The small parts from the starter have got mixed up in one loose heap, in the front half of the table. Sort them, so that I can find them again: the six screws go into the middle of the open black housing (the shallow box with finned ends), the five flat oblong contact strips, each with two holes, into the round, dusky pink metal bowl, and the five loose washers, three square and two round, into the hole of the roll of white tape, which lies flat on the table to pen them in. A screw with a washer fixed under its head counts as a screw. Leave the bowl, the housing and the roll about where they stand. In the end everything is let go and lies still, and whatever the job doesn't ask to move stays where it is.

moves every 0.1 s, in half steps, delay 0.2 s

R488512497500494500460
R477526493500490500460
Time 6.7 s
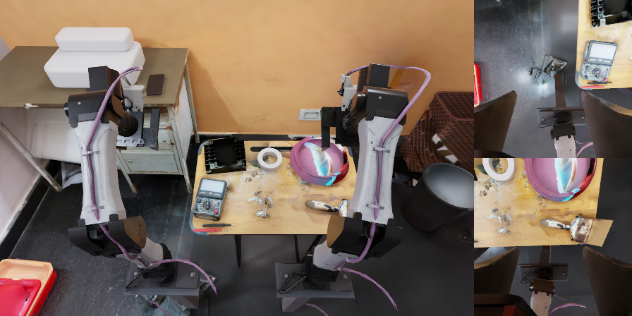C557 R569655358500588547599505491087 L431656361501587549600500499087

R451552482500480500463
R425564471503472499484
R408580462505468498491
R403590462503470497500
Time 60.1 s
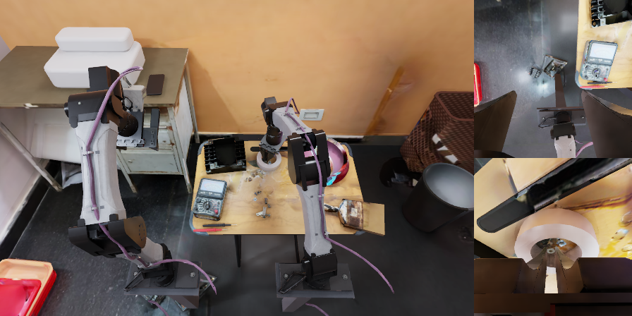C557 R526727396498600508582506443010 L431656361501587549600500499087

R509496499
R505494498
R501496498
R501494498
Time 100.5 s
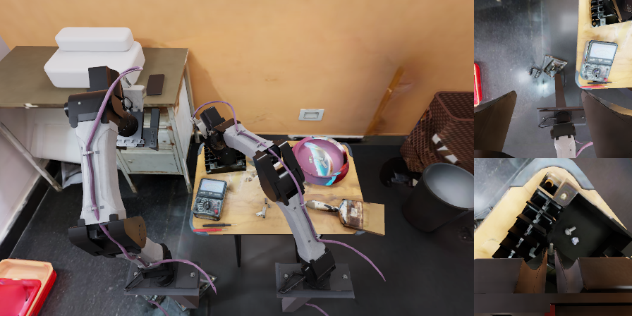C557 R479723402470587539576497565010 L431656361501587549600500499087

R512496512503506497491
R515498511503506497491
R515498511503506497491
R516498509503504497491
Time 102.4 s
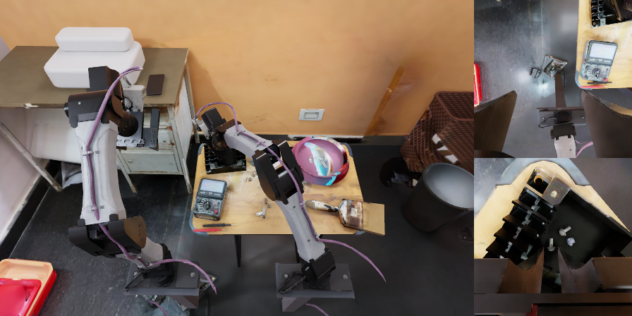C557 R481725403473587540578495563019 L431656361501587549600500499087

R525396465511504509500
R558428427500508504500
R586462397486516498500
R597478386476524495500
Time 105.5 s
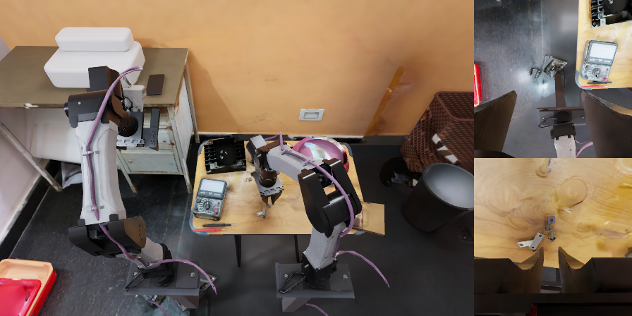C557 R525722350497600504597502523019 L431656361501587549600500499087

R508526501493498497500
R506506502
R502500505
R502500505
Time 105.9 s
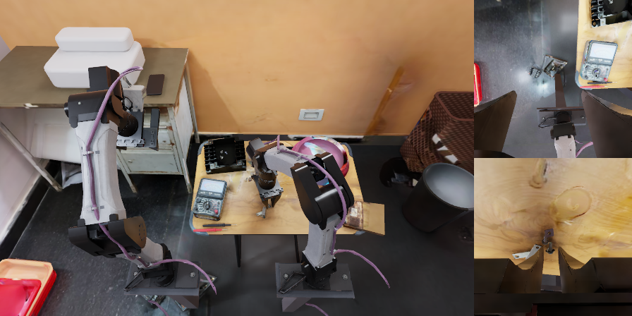C557 R526728350500600499598501522019 L431656361501587549600500499087

R502500505
R502500505
R502500505
R502498505
R502498505
R500498504
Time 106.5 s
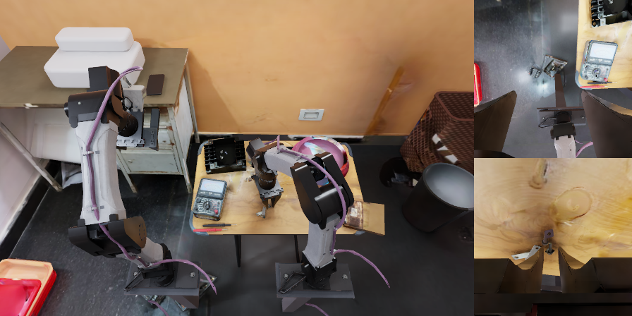C557 R526728350499600499597501523019 L431656361501587549600500499087

R500498504
R498496504
R498496504
R498496504
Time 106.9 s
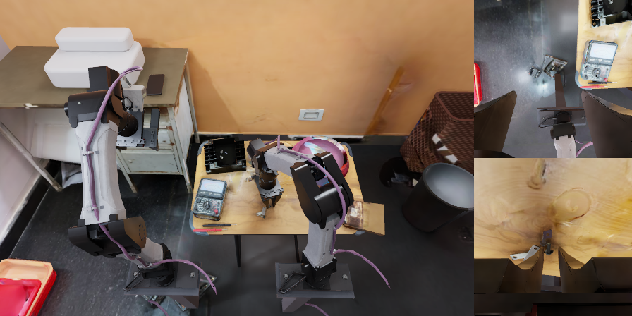C557 R526728350500600499597501523019 L431656361501587549600500499087

R498496504502502501481
R498496504502502501481
R498496504502502501490
R498498504502502501490
R498498504502500501490
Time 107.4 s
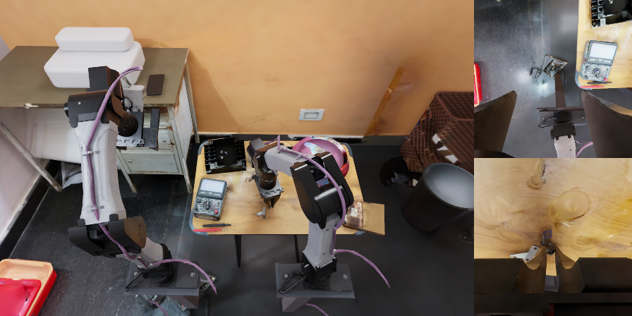C557 R526728350500600499597501523011 L431656361501587549600500499087

R498498504
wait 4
R498484506506500502490
R496468509513500505490
R491448516520500510490
R490430520527500513490
R469430543522504514490
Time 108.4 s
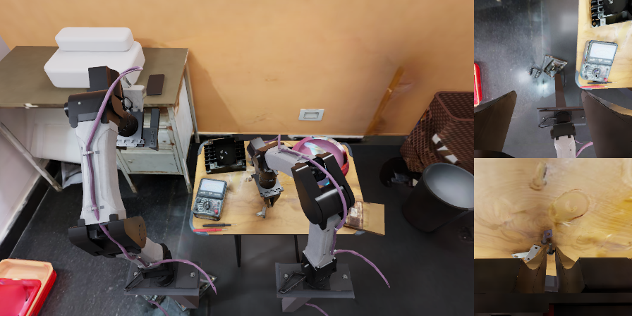C557 R526726352498600502597502523011 L431656361501587549600500499087

R450436568517508511490
R424452594512514514490
R408474602508520516490
R398492605506522518490
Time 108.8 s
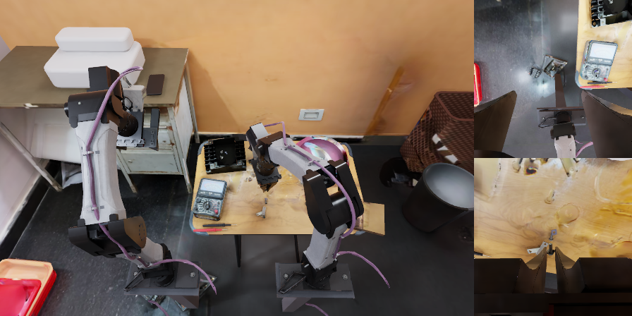C557 R520714362490598518597506522011 L431656361501587549600500499087

R390492604507522520490
R387498607509522521490
R387504607509524521490
R396524595514520523490
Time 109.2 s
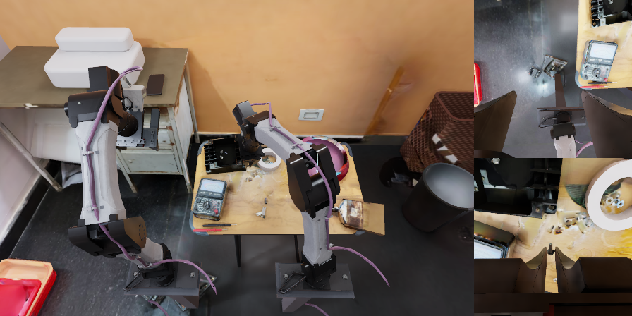C557 R505710384483594528598514512011 L431656361501587549600500499087

R405542584518518525490
R439570537504512512490
R466592503487508501490
R483588484483504495490
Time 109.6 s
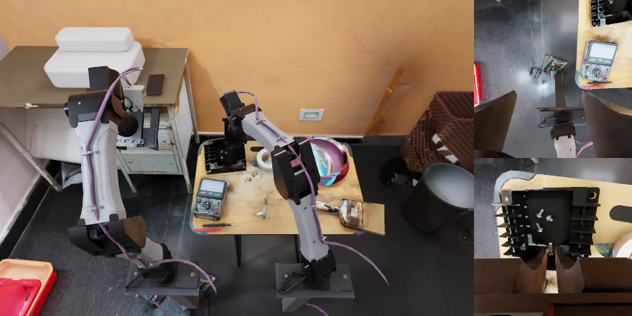C557 R490712403474587543596526505011 L431656361501587549600500499087

R487572484487502495490
R486542488493500497490
R486530486494498498490
R487528484493498497490
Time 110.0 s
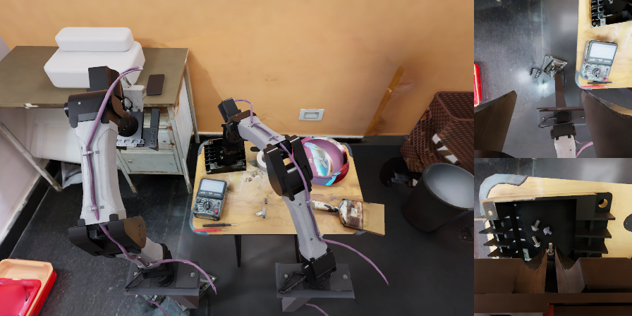C557 R489722404476589539597526500011 L431656361501587549600500499087

R487528484494498498490
R487526484494498498490
R487526484494498498490
R491524485494498498490
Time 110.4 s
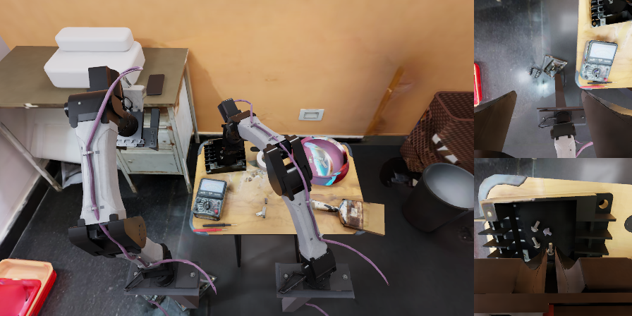C557 R488722404476589539597526500011 L431656361501587549600500499087

R496518490
R500510494
R502504496
R502504496
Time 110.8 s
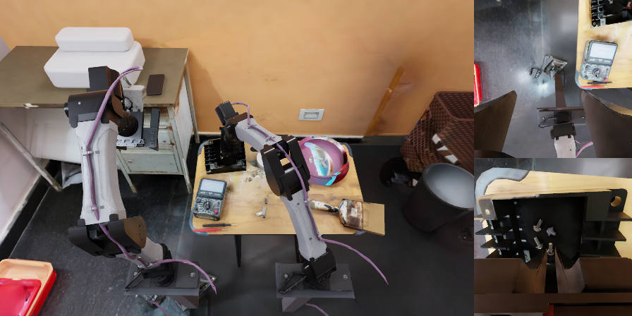C557 R487725402476590537597525501011 L431656361501587549600500499087

R502504496
R502504496
R502502496
hold
hold
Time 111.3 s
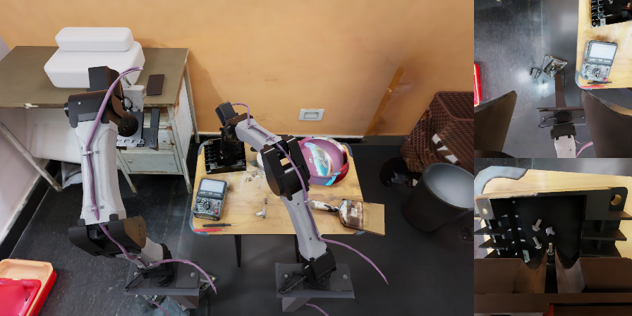C557 R487725402477590537597525500011 L431656361501587549600500499087

R499496502
R499496502
R499496502
R499496502
R499496502
R499496502
R499496502
R499496502500500500514
R499494502500500500509
R498470504506500502506
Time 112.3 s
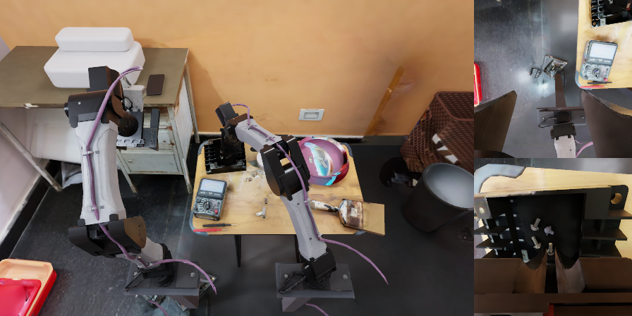C557 R487726402477590537597525500011 L431656361501587549600500499087

R498448506508500506500
R496416505513500510500
R498384504519500512500
R523390466513502510500
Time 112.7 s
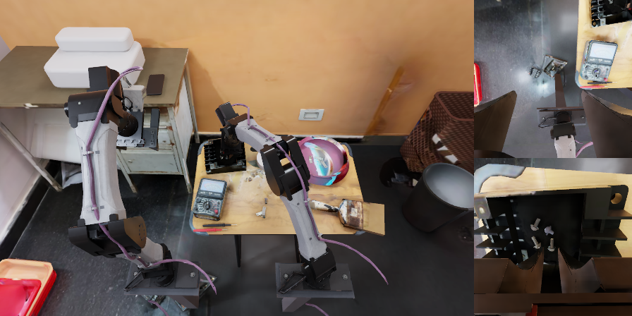C557 R487725402477590537597525500019 L431656361501587549600500499087

R548418427505506504500
R570454393490510498500
R579472381483516495500
R584484375477518493500
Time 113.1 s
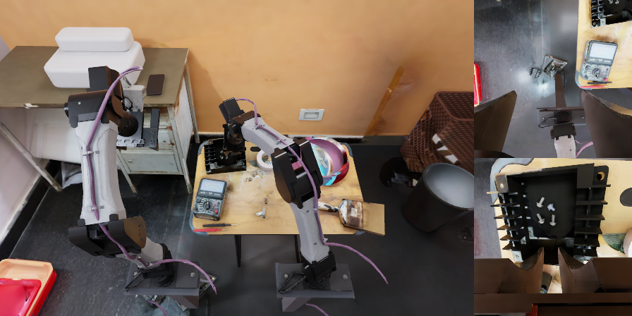C557 R491713394475588540596527500019 L431656361501587549600500499087

R586488376479520493500
R585496379480522492500
R585506379478522491500
R581510393479522489500
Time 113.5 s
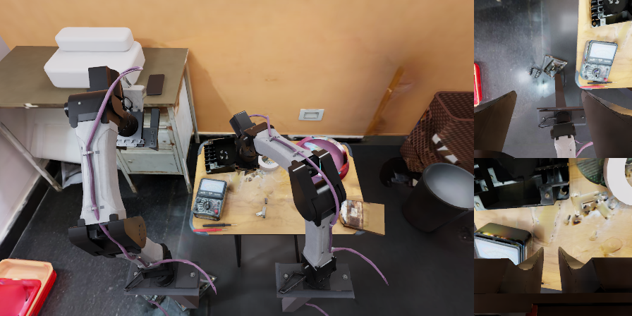C557 R503713371482594528597521491019 L431656361501587549600500499087

R577512402479524489500
R564520429479524489500
R554528449479524489500
R539532475484520491500
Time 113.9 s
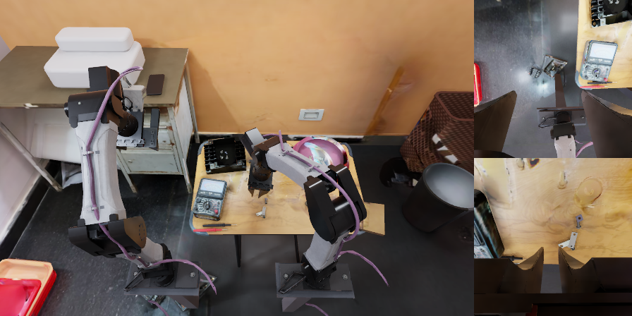C557 R515715352490598515597513480019 L431656361501587549600500499087

R527534487488514493500
R519526495492510494500
R517518496495508496500
R516510498497506497500
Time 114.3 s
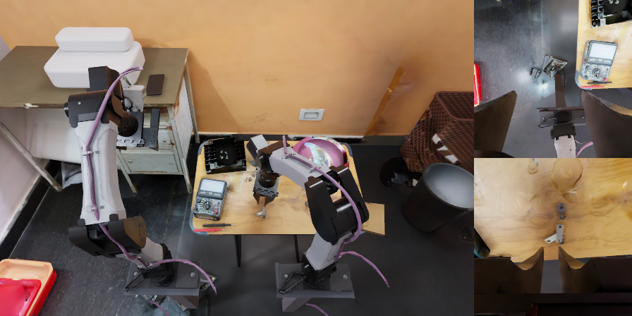C557 R519719347494600508596508472019 L431656361501587549600500499087

R513506499499506497500
R513506501499506497500
R513506499499506497500
R511504500
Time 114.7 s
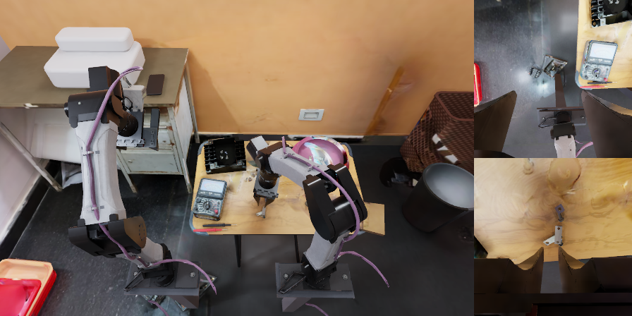C557 R519720347495600507595507471019 L431656361501587549600500499087

R508502501
R506500502
R504500502
hold
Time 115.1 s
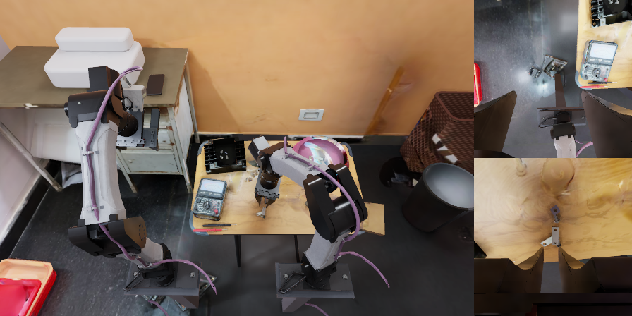C557 R520720347495600506595507469019 L431656361501587549600500499087

hold
hold
hold
R506512502496500498500
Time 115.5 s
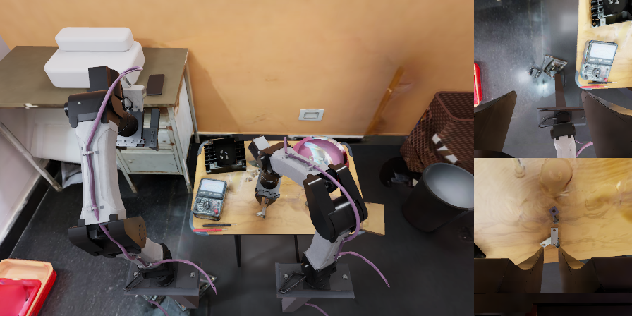C557 R521720347496600506595506469019 L431656361501587549600500499087

R508524506494500498500
R508540506492498494500
R504548502488496493500
R503542497490496494500
R501532498493496497500
R500516500
